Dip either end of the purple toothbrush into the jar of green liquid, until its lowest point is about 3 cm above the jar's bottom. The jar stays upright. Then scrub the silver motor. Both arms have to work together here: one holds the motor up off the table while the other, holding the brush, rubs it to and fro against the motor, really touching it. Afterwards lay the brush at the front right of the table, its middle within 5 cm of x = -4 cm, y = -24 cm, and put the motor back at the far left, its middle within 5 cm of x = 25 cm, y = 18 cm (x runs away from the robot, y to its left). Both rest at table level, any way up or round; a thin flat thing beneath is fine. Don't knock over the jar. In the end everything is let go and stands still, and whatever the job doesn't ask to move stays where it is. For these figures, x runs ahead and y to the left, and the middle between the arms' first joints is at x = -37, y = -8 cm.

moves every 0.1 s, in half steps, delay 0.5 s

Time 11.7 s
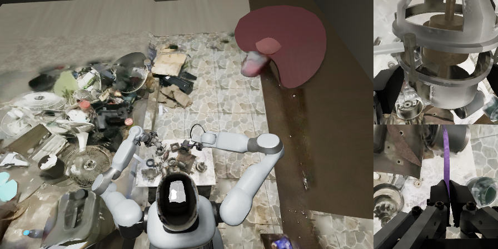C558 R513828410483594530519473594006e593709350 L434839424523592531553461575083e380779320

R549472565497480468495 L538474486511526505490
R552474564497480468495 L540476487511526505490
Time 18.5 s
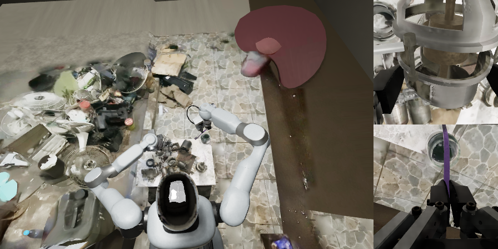C558 R529815431501599516459485590006e583708356 L458834408527592530592467519083e374765324

R458522454496498534495
R479522460495500524495
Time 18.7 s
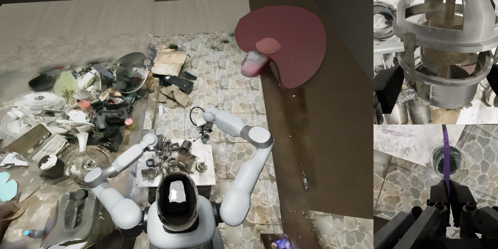C558 R527817428493599515460483590006e588711354 L458834408527592530592467519083e374765324

R477522459493500523495
R460518454494500534495
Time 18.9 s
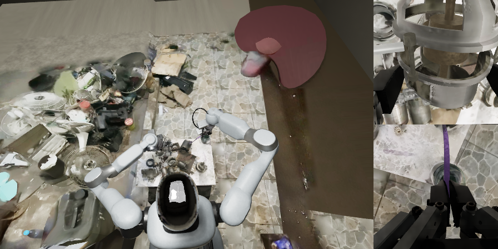C558 R525820423485598513462482591006e593713351 L458834408527592530592467519083e374765324

R480522463495500522495e531538474
R477522459495500522495e529540473
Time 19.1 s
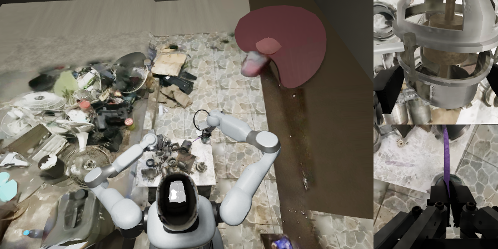C558 R520821419473595512464478590006e596716349 L458834408527592530592467519083e374765324

R458518454496500534495
R480522463495500524495
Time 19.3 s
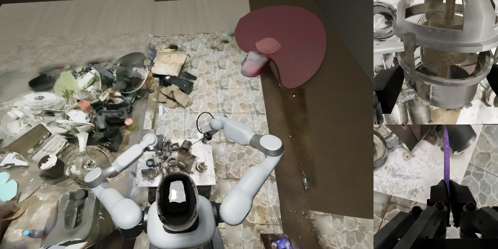C558 R518823416466593511465477591006e600719346 L458834408527592530592467519083e374765324

R479522460495500524495
R461518457496500534495
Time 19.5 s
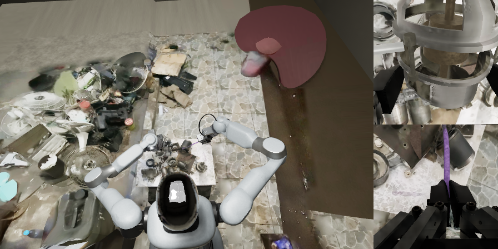C558 R516826412458590509468476592006e603723343 L458834408527592530592467519083e374765324

R481524461494500521495
R467518484495500517495
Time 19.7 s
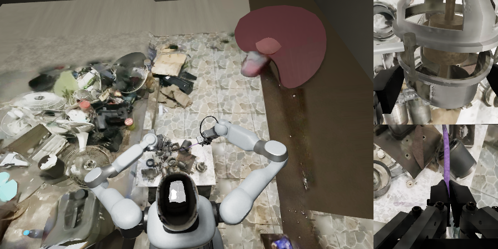C558 R512827408447585508470473592006e606726341 L458834408527592530592467519083e374765324

R443508501497500522495
R461514498498500514495
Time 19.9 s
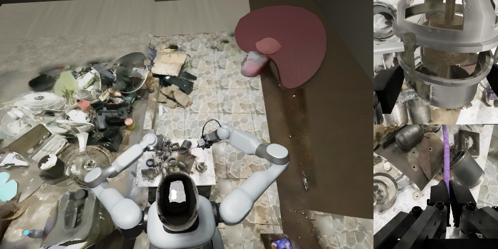C558 R509828405441580507472471592006e608730338 L458834408527592530592467519083e374765324

R475506513e486524510
R473496527e483520516
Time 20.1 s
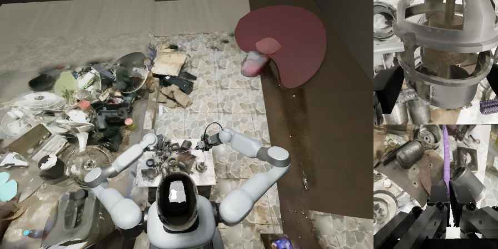C558 R507832400434575505475472593006e609732337 L458834408527592530592467519083e374765324

R468494528499500504495
R484498518
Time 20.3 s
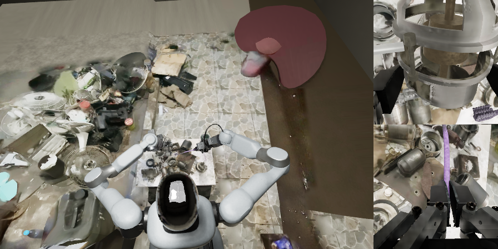C558 R501832400428569504477470593006e608735338 L458834408527592530592467519083e374765324

R489500515
R488500513
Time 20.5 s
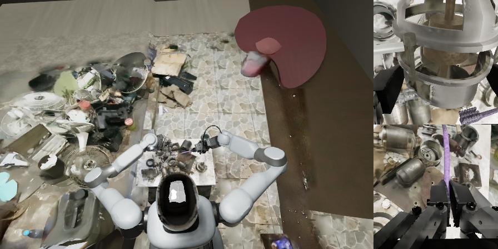C558 R499833401427568504477471593006e606737339 L458834408527592530592467519083e374765324

R484498512
R488498511
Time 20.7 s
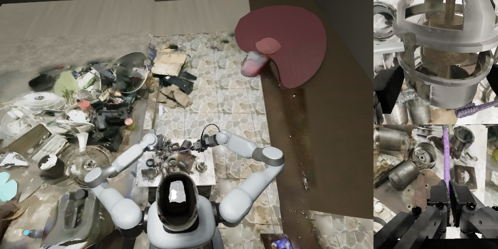C558 R496832403426567504477470593006e605739341 L458834408527592530592467519083e374765324

R491498510
R491498510
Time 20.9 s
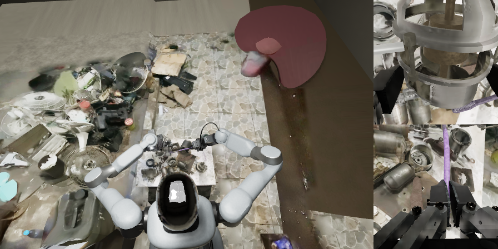C558 R495833405426567504478471593006e603739342 L458834408527592530592467519083e374765324

R491498510
R491498510
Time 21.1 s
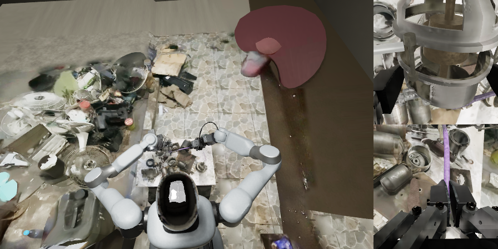C558 R493832406426567504478470593006e602739343 L458834408527592530592467519083e374765324

R494498506
R497498503
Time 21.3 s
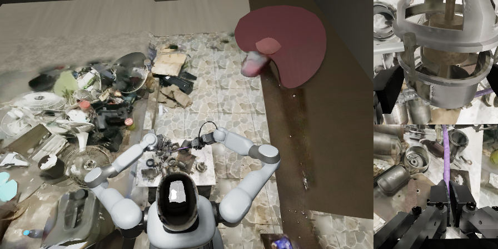C558 R492832407426567504478471593006e601740344 L458834408527592530592467519083e374765324

hold
hold
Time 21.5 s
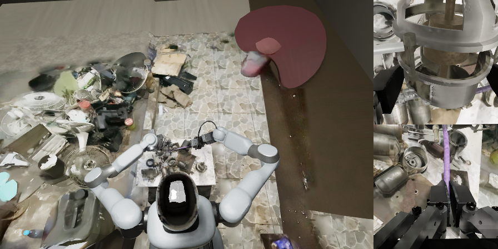C558 R492832408426567504478471593006e600740345 L458834408527592530592467519083e374765324

R487498500
R479496502
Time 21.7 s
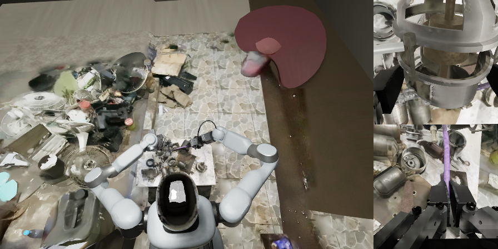C558 R491832408426567504478471593006e600740345 L458834408527592530592467519083e374765324

R472494502
R472492502
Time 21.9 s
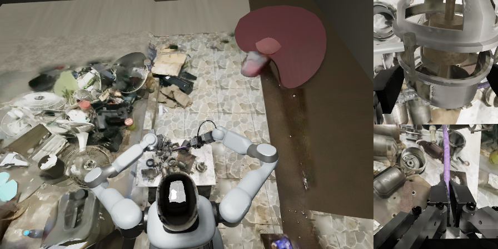C558 R491832408426567504478471593006e600740346 L458834408527592530592467519083e374765324

R493494504
R510494507
R533496514
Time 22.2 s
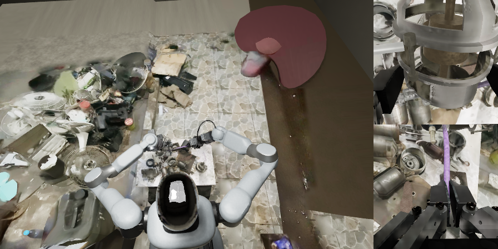C558 R489832408426567503478471593006e599740346 L458834408527592530592467519083e374765324

R545496518
R543496517
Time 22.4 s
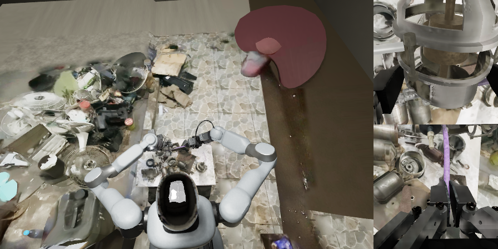C558 R487832408426568503478471593006e598740347 L458834408527592530592467519083e374765324

R531498514e512508487
R506498506e506510494
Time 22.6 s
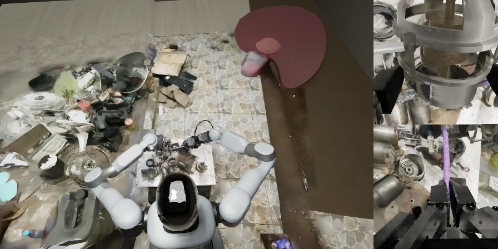C558 R487832408426567503477471593006e598740347 L458834408527592530592467519083e374765324

R485500500
R465498491
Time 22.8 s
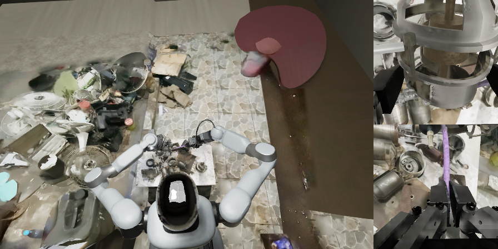C558 R491832410426567503477471593006e599740346 L458834408527592530592467519083e374765324

R452496487
R458498487
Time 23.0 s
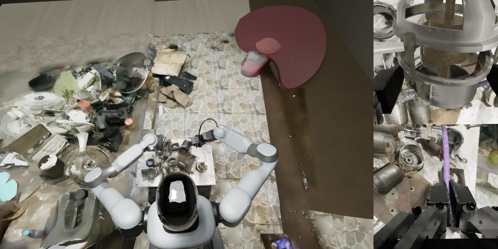C558 R494831411426567503477471593006e600740345 L458834408527592530592467519083e374765324

R467498490
R494498498
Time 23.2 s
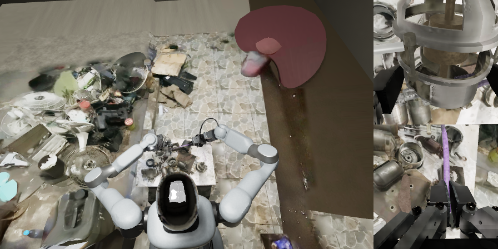C558 R494832411426568504478471593006e600741345 L458834408527592530592467519083e374765324

R511498504
R534500512
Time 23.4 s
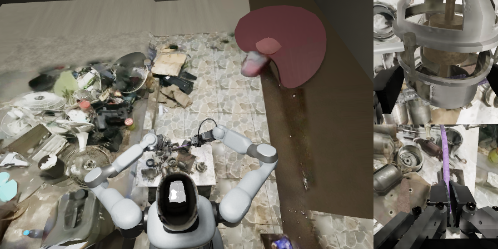C558 R490832410426568504478471593006e599741346 L458834408527592530592467519083e374765324

R547500517e518508482
R543500515e516508482
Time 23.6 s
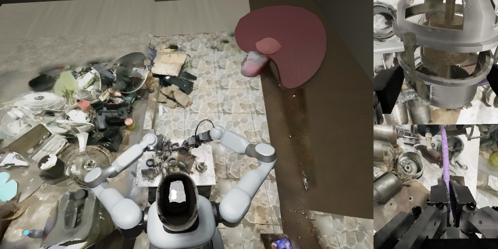C558 R487832409426568503478471593006e598742347 L458834408527592530592467519083e374765324

R530500511
R503500503
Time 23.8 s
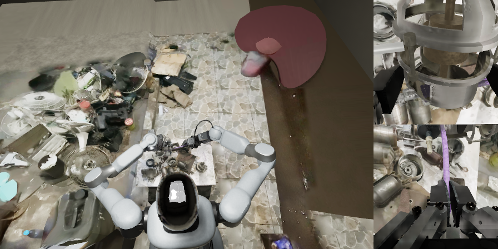C558 R487831409426567503478471593006e598742347 L458834408527592530592467519083e374765324

R489500496
R467500490
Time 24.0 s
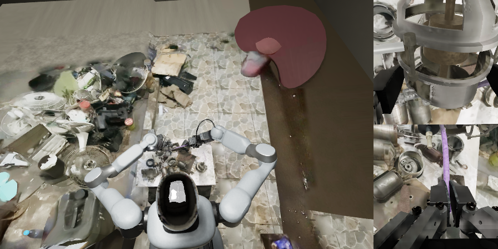C558 R491831410426567503477471593006e599742345 L458834408527592530592467519083e374765324

R454500486
R456498487
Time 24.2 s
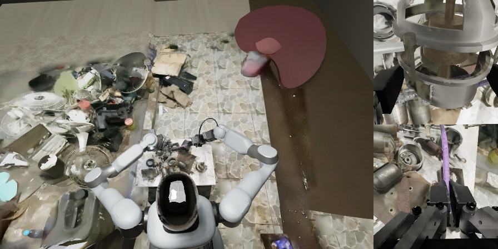C558 R494831411426567503478471593006e600742344 L458834408527592530592467519083e374765324

R467498492
R494498500
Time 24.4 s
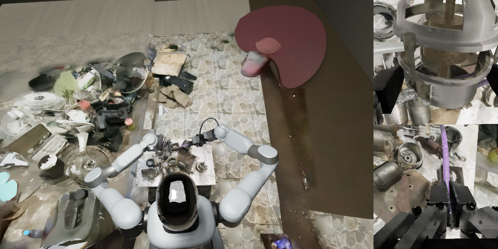C558 R494831411426567504478471593006e600743344 L458834408527592530592467519083e374765324

R513496506e509508490
R534498512e515508484
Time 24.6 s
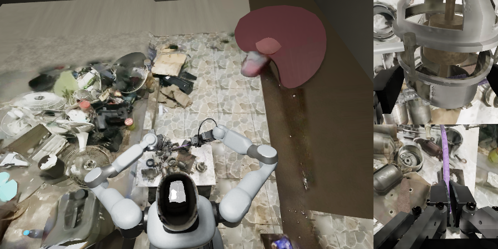C558 R490832410426568504478471593006e599743345 L458834408527592530592467519083e374765324

R545500518
R541500517
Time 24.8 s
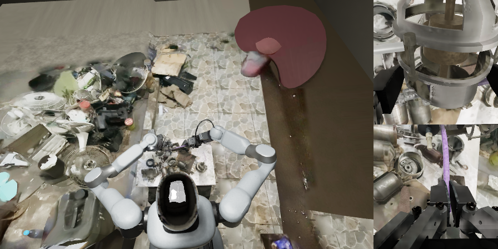C558 R486832409426568503478471593006e598743346 L458834408527592530592467519083e374765324

R532500512
R507500504
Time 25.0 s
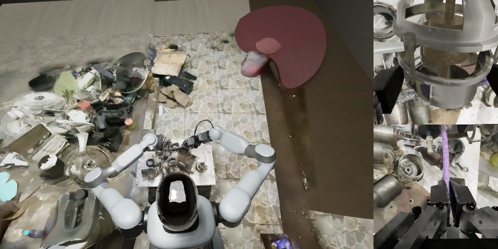C558 R487831409426567503477471593006e599744346 L458834408527592530592467519083e374765324

R488500498
R467498492
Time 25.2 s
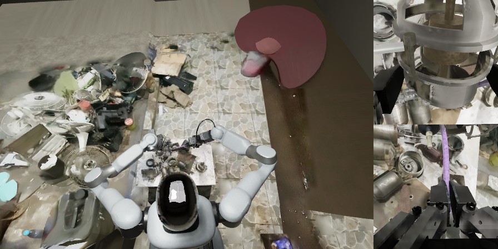C558 R491831410426567503477471593006e600744344 L458834408527592530592467519083e374765324

R454498488
R457496489
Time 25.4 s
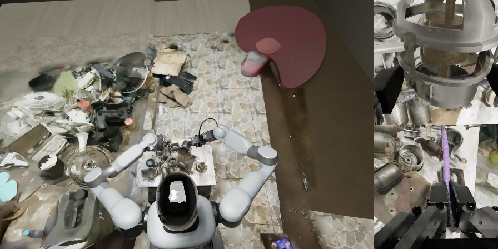C558 R494831411426567503478471593006e601744344 L458834408527592530592467519083e374765324

R467496492e493514502
R494498500e502512494
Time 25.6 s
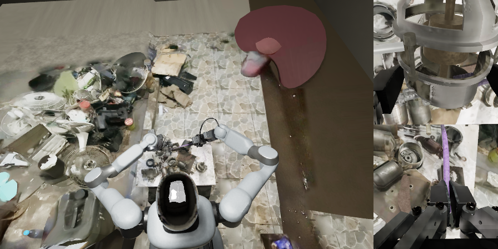C558 R494832411426568503478471593006e600744344 L458834408527592530592467519083e374765324

R511496505
R526498512
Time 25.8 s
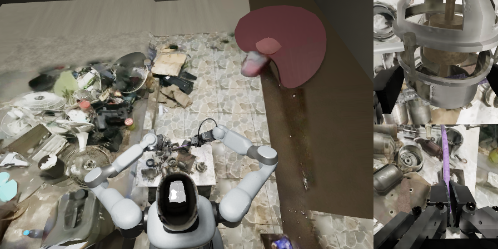C558 R490832410426568503478471593006e599745345 L458834408527592530592467519083e374765324

R528500513
R524498511
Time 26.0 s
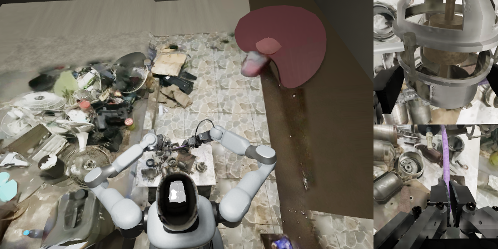C558 R487832409427568503478471593006e599746345 L458834408527592530592467519083e374765324

R520498510
R517498507
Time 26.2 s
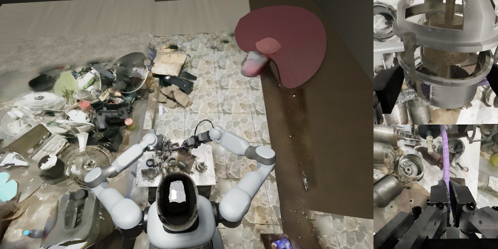C558 R487831409426567503477471593006e599746345 L458834408527592530592467519083e374765324

R515498507
R513498506
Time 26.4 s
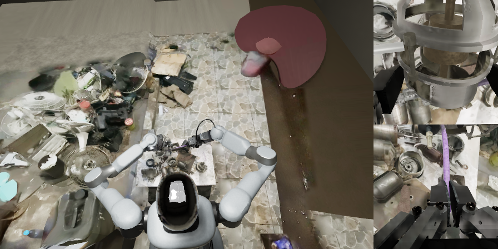C558 R490831410426567503477471593006e599746344 L458834408527592530592467519083e374765324

R513498506
R515496507
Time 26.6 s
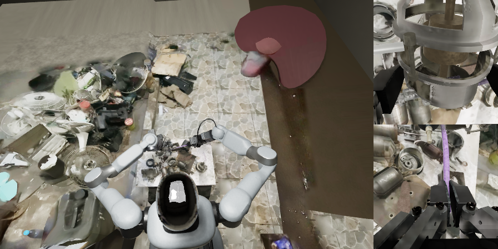C558 R491832410426567503477471593006e600746344 L458834408527592530592467519083e374765324

R509496505
R503498505
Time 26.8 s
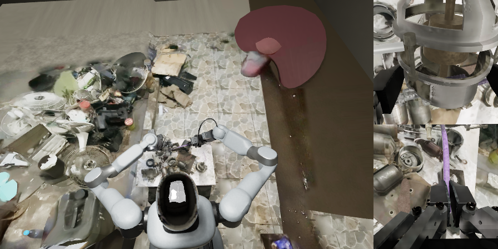C558 R493832411426567503478471593006e600746343 L458834408527592530592467519083e374765324

R501498504
R501496502
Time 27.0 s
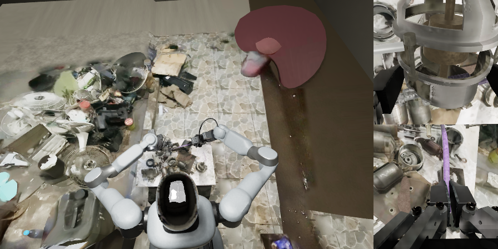C558 R494832411426567503478471593006e601746343 L458834408527592530592467519083e374765324

R501496502
R499496502
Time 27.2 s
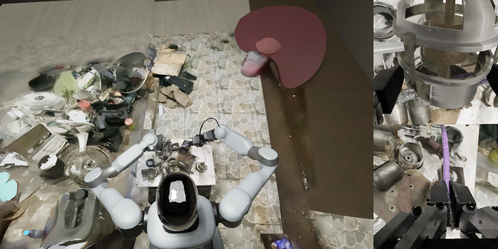C558 R495832411426567503478471593006e601746343 L458834408527592530592467519083e374765324

hold
hold
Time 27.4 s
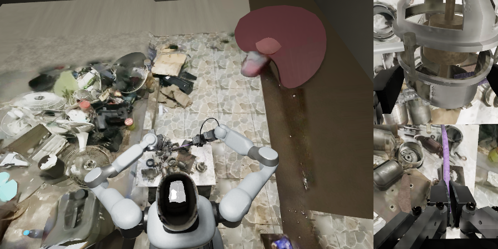C558 R495831411426567503478471593006e602745342 L458834408527592530592467519083e374765324

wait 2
R507504477 L483502509497490497490
R515510450 L467506519494482494490
R527518431497502497495 L451508529492476493490
R531522420493502496495 L446506532492472493490
R528516429492500498495 L454504528492476493490
R533514435490502497495e533504454 L454506526492476493490
R543514436489506496495e535502448 L452508527492474491490
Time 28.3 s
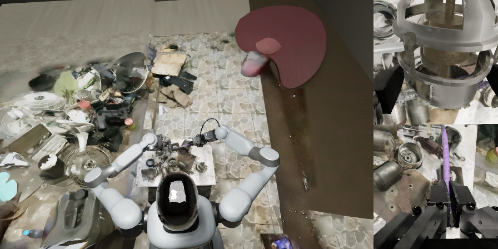C558 R497831409426567505479469593006e604745340 L456834409527592529590465525083e373765324

R543512442489506496495 L453506525494476494490
R541510441489504496495 L453506525494476494490
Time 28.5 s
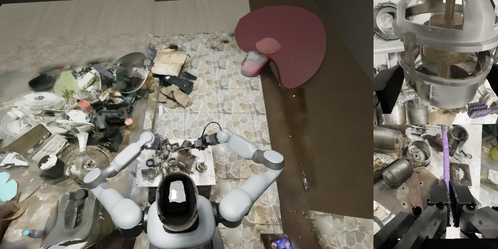C558 R500832402427568505480471594006e608744336 L452835412527592529587464534083e373765323

R544512438487506496495 L454506528492476491490
R546514439487506496495 L453506525492476491490
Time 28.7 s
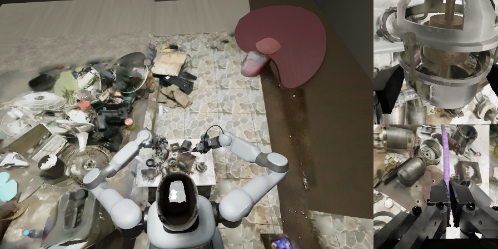C558 R503833396427569504481474595006e612743331 L448836414527592528583463542083e373765323

R544512438489504496495 L450506527492476493490e507520496
R544512438487506496495 L452506527492476493490e513524498
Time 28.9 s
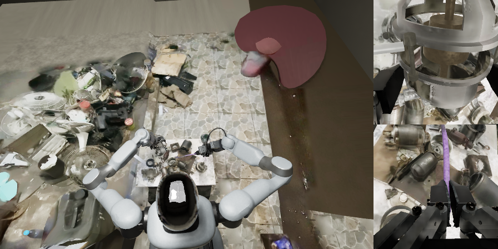C558 R508834391428570504484477596006e615743326 L443837416527592528578462550083e372765323

R543514440487506496495 L459506525492476491490
R542518440489506496495 L459506523492476491490
